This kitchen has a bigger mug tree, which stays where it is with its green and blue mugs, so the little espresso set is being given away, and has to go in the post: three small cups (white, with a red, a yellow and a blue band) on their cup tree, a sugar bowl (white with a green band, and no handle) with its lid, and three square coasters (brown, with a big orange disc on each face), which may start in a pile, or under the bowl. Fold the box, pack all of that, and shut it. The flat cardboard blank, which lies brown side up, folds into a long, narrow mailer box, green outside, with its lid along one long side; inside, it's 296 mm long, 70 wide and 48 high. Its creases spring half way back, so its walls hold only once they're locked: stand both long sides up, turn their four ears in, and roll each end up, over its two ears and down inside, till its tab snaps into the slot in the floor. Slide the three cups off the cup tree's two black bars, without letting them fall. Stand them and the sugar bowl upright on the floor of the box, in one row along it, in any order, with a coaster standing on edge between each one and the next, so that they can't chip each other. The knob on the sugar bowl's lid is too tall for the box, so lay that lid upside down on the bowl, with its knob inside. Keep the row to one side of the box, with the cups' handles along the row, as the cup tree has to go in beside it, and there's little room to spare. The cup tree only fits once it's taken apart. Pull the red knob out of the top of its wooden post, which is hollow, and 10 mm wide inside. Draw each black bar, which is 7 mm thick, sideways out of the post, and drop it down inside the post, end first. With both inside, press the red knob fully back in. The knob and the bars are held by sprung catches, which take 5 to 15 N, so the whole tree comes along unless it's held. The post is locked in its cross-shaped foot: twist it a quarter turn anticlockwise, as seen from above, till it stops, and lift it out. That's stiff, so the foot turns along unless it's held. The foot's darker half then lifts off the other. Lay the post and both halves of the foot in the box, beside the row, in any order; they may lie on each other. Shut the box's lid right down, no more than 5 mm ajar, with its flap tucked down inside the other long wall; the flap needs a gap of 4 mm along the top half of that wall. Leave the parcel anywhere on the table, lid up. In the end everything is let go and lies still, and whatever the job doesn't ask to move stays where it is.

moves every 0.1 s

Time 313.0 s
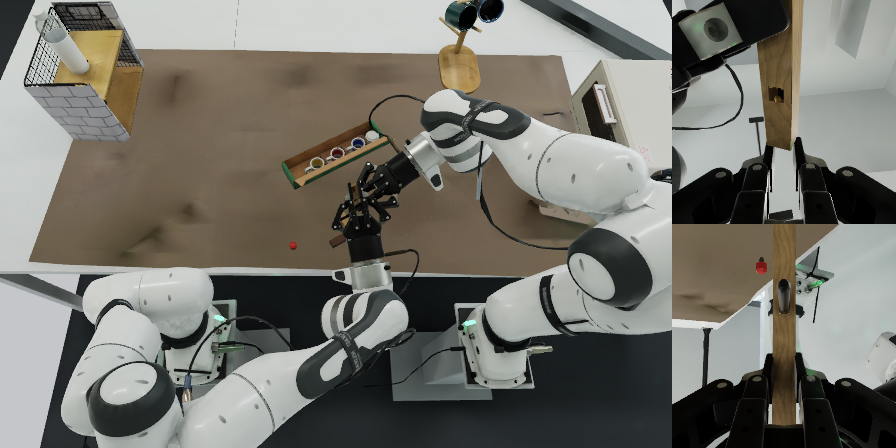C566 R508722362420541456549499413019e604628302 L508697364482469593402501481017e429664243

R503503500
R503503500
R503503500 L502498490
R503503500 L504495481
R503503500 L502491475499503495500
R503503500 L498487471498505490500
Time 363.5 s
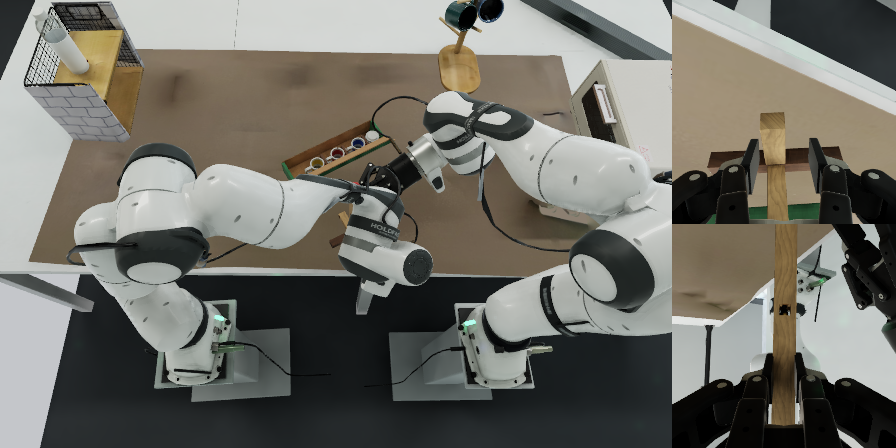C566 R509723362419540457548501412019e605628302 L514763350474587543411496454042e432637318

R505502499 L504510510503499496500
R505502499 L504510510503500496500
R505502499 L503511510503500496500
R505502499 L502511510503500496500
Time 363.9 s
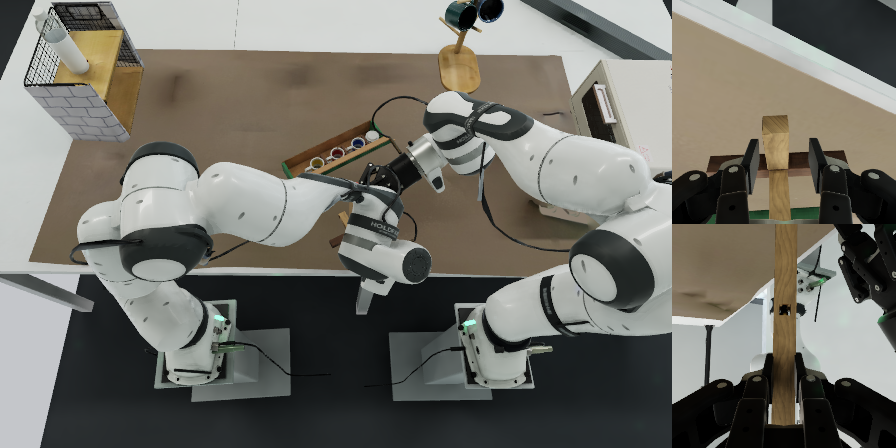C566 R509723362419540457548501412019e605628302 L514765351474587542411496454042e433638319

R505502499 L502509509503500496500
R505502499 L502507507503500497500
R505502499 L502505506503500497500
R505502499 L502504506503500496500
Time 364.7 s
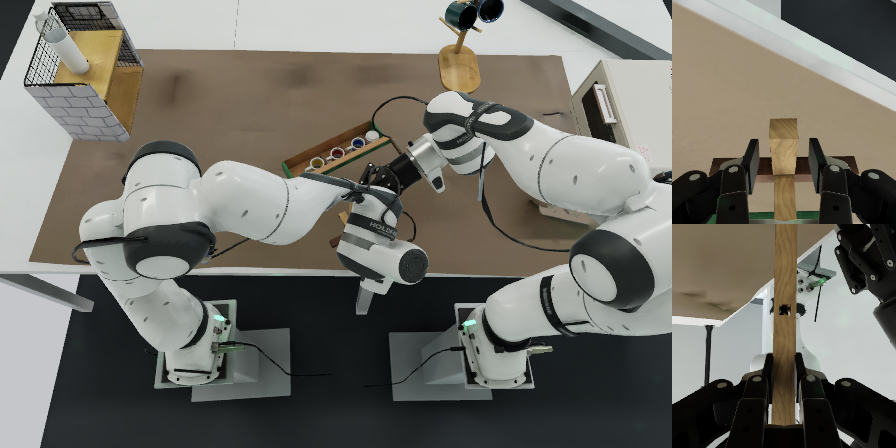C566 R509723362419540457548501412019e605628302 L515767353476586544411499454042e434638320

R505502499
R505502499
R505502499
R505502499
R505502499
R505502499
R505502499
R505502499
R505502499
R505502499
R505502499
R505502499
R505502499
R505502499
R505502499
R505502499
R505502499
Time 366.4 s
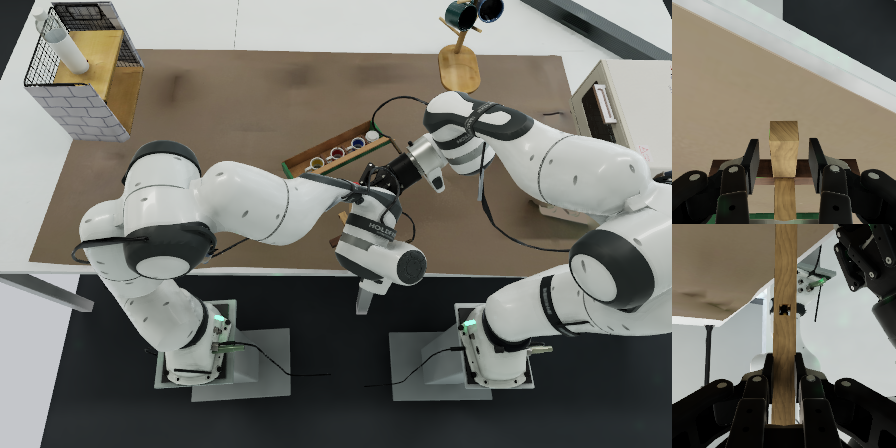C566 R509723362419540457548501412019e605628302 L515767353477586545411500454042e434638319

R505502499 L499498500500500500460
R505502499 L499499500500500500460
R505502499 L499499500500500500461
R505502499 L499499500500500501477
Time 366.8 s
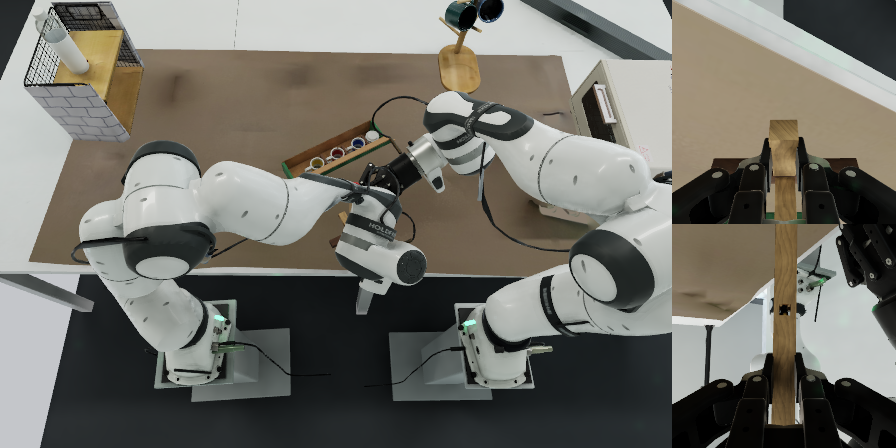C566 R509723362419540457548501412019e604628302 L515767353477586545411500454020e433638319

R505502499 L499500500500500501480
R505502499 L499500500500500501480
R505502499 L499500500500500501480
R505502499
R505502499
R505502499
R505502499
R505502499499494501490 L497500499499505500490
R505502499499489501490 L496500498499510500490
R505502499498484501490 L494499498499515500490
R504502501497480500490 L493499497499518500490
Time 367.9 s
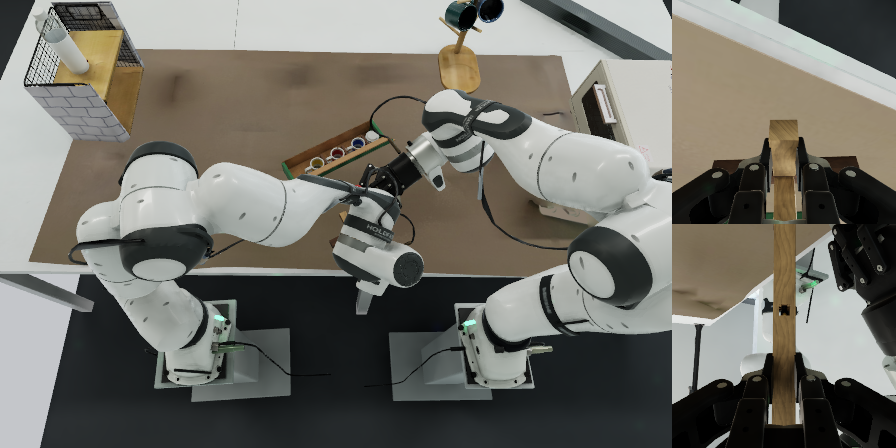C566 R509723360421540453552502415019e604628303 L514767353478586546409500458020e433638319

R502502504496479500490 L492499498499521500490
R501502505496478500490 L490499499500522500490
R501502506497477500490 L489499500500523500490
R501502506497476501490 L488499501500523500490
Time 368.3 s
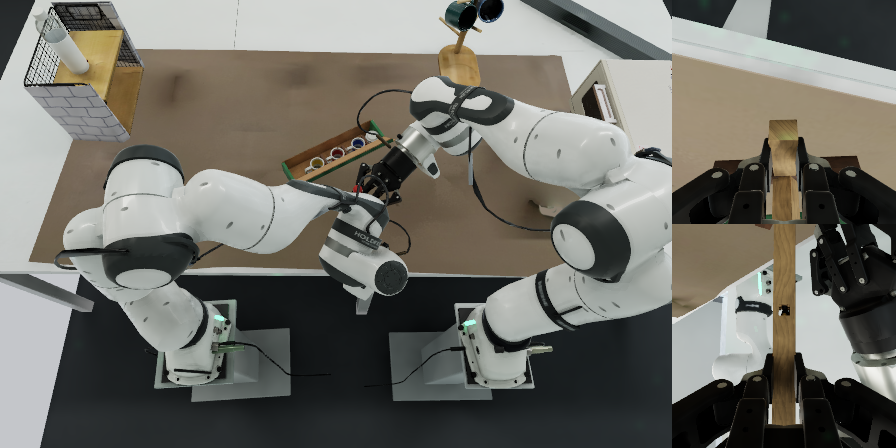C566 R510723360433541438569501427019e600629313 L513767351488586549403500477021e428635315

R501502506498476501490 L488499502499523500490
R500502506498476500490 L487499502499523500490
R500502505498476500490 L487499503499523500490
R500502505498476500490 L488499503500523500490
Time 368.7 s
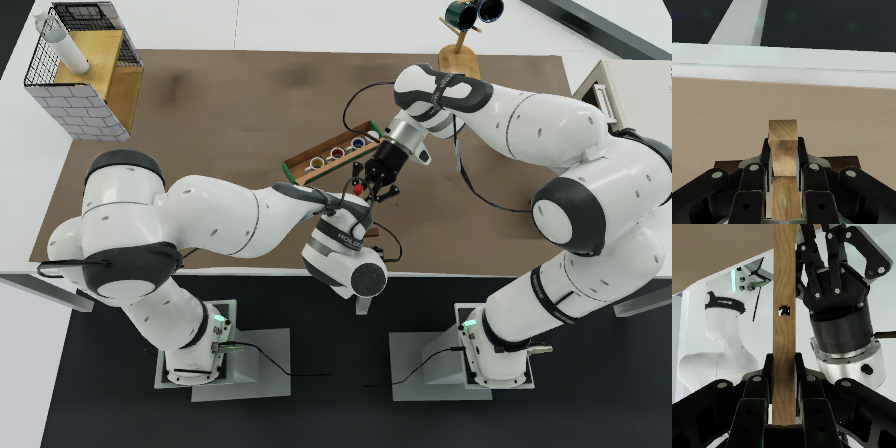C566 R510723360447540425582501442019e596632324 L511767351499586550400500498021e423633311

R500502505498476500490 L488499503500523500490
R500502505498477499490 L488499503500523500490
R501502505498477499490 L489499503499522500490
R501502505498477499490 L489499504499522500490
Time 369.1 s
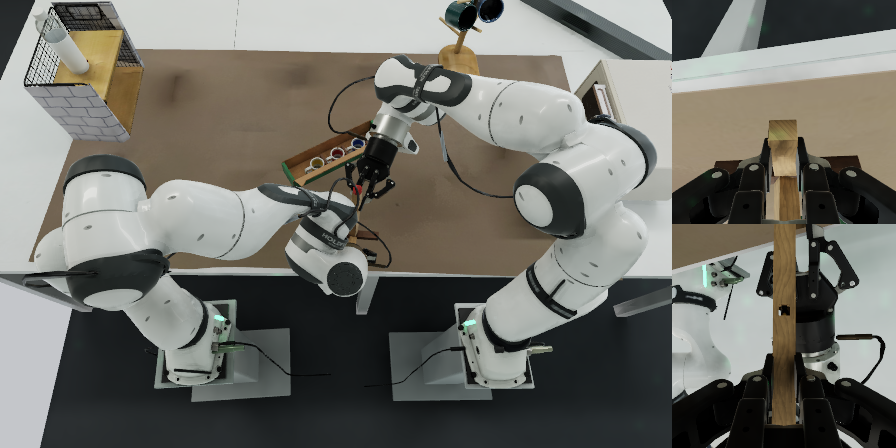C566 R510723360463540416591501459019e592636332 L509767351509586550402500518021e418632308

R501502505498478500490 L489499504499521500490
R502502506498478500490 L489499504500521500490
R502502506498483500490 L491499504500515500490
R502502507498489499490 L494499503500510501490
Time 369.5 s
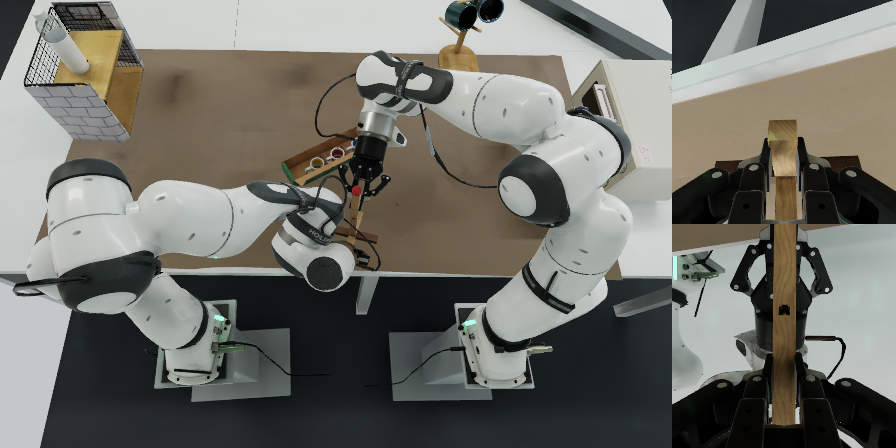C566 R510723360476540411597501475019e588639338 L507767352517586548406500533021e415631306

R502502507498493499490 L496499502500506501490
R504502507499495499490 L497499502500505500490
R504502506499497499490 L498499502500503500490
R504502506499499499490 L499499502500501500490
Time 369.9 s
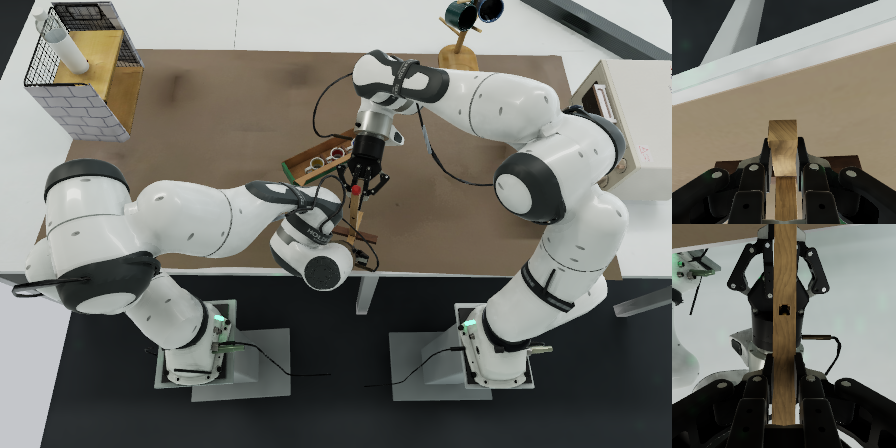C566 R509723360478539411597500477019e587640339 L507767352517586547406500535021e415631306

R503502506499501499490 L499499501500498500490
R503502505499503499490 L500499501500496500490
R503498505500503499490 L500499501500496500490
R503494505500503499490 L500499501500496500490
R503490504500503499490 L500499501500496500490
R503486504500503499490 L500499501500496500490
R503483504500503499490 L500499501500496500490
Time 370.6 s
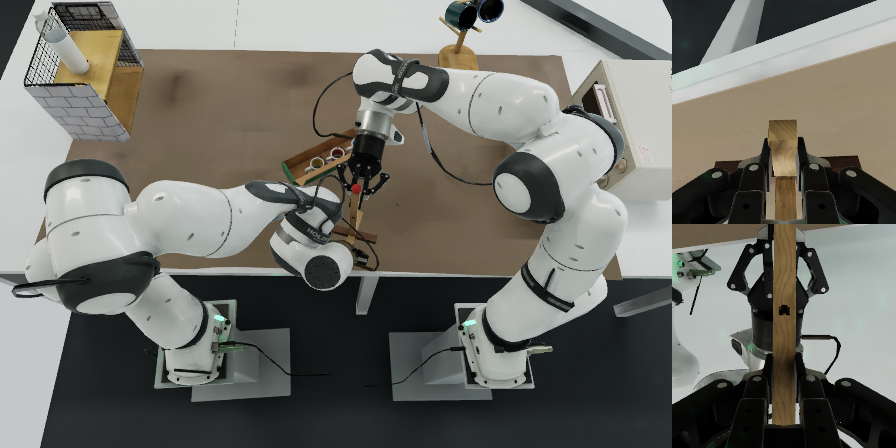C566 R509722361478539411597500477019e587640340 L507767352517586547406500534021e415631305

R503480503499503499490 L500499500500497500490
R503479503499503499490
R504477502499503499490 L502499499
R504475501499503499490 L502499499
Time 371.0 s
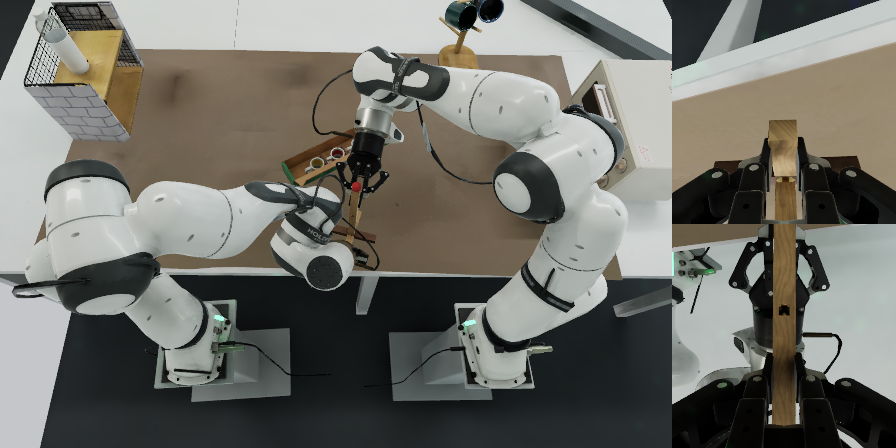C566 R509721361478539411597501477019e587640340 L506767352515586548405499532021e415631305

R504474501499503499490 L503499499
R504476501499504498490 L503499499
R504478500499504498490 L503499499
R503479500498504498490 L502500499
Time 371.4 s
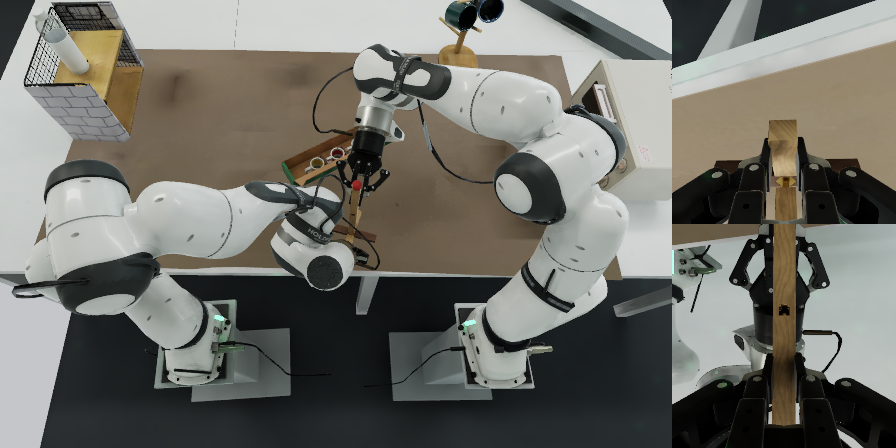C566 R509720361478540411597501477019e587640339 L506767353515586548405499531021e415631305

R503480500498504498490 L502500498
R503480500498503499490 L502500498
R503480500498503499490
R502481500499503499490
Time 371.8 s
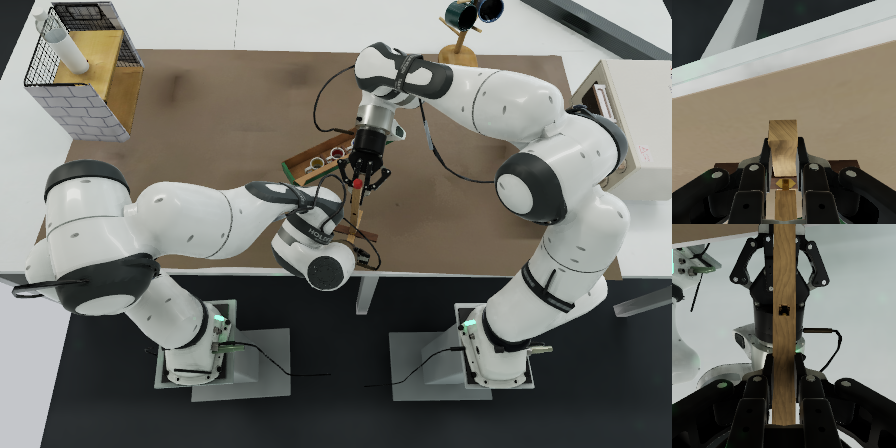C566 R510718361478539411597500476019e588640339 L507766352516586548405500532021e415631305

R501484500499503499490 L499502499
R500492499 L498502500
L499502500
R498506498 L499502500
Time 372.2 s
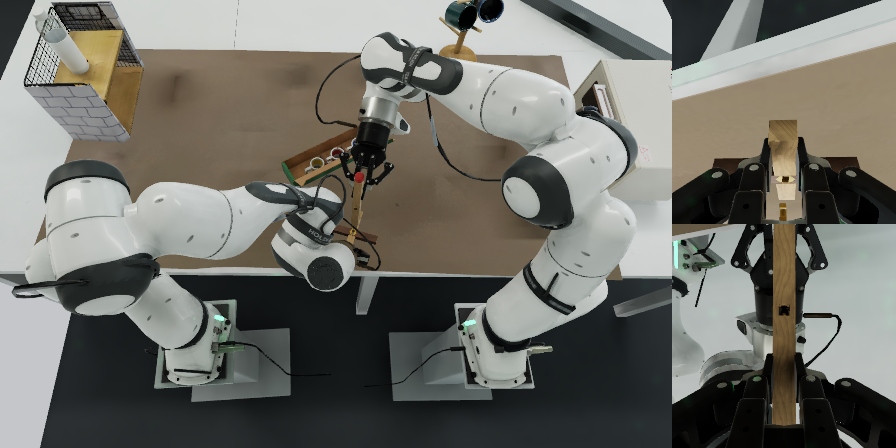C566 R511713362476540411597500474019e589638336 L507767352516586548405500532021e415631305

R498509498
R498508498
R498507499
R497506501
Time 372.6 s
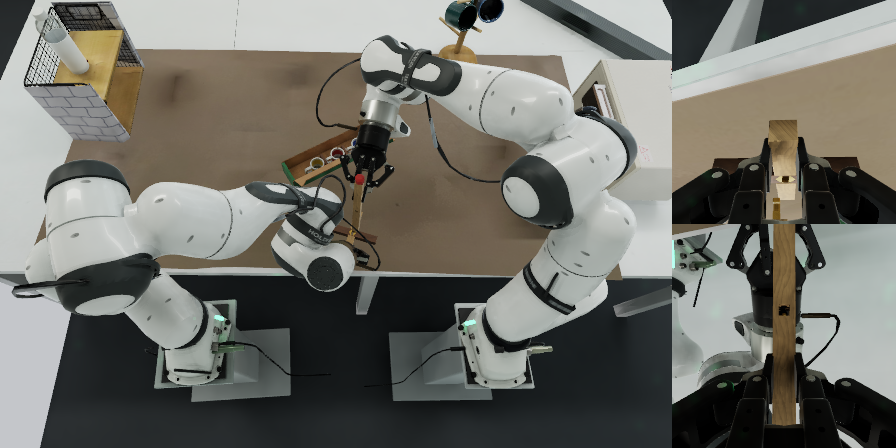C566 R511714361476539411597499474019e589638337 L507767352516586548405500532021e415631305

R497505501
R497503501
R498501501
hold
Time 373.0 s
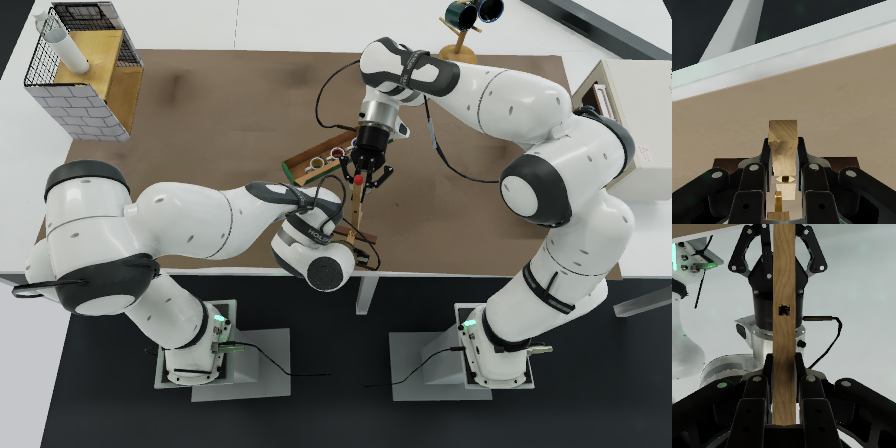C566 R510715361476538411596498473019e589639337 L507767352516586548405500532021e415631305

hold
hold
hold
hold
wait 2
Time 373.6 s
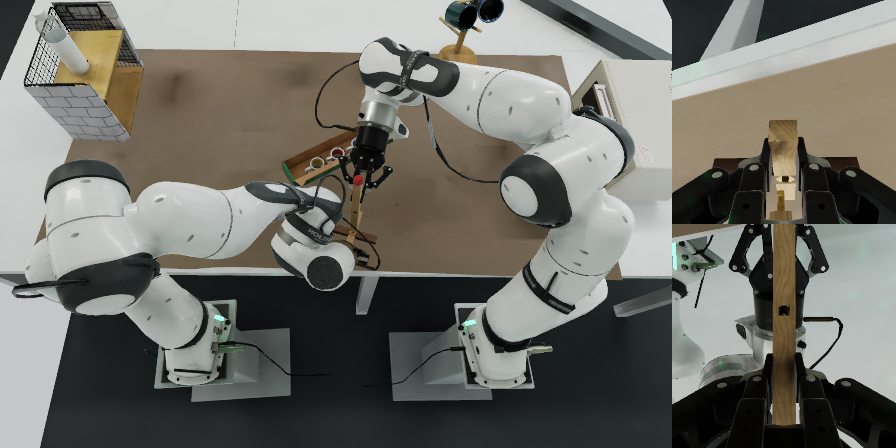C566 R510715361476539411596499474019e589639337 L507767352516586548405500531021e415631305

hold
hold
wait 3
R507491509500502500490 L500500500500500500524
R514481519500505500490 L500500500500500500524
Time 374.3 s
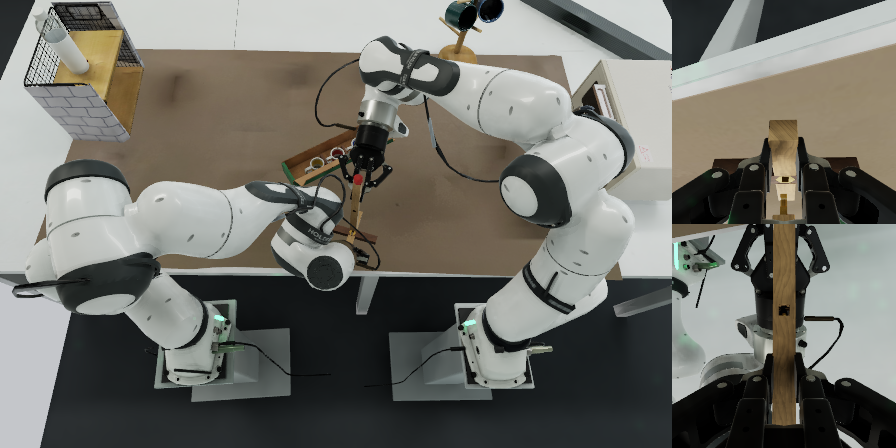C566 R510715362475539411596500473019e589638337 L507767352516586548405500531026e415631305

R519474526501507500490 L500500500500500500524
R526475533500509499490 L499493496500500500513
R529479536499510499490 L498486491
R529485536499510498490 L497480488
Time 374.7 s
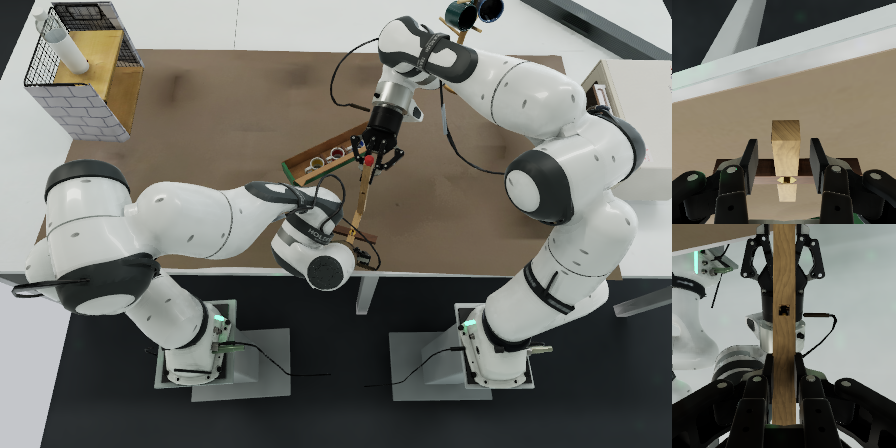C566 R515710371469541414594502467019e592638337 L507767352516587547405500531044e415631305

R529490536498510498490 L495476490499498500500
R528493537498510498490 L491474495499496499500
R527495537497509498490 L486476498499494499500
R527496539497509498490 L483482502498490498500
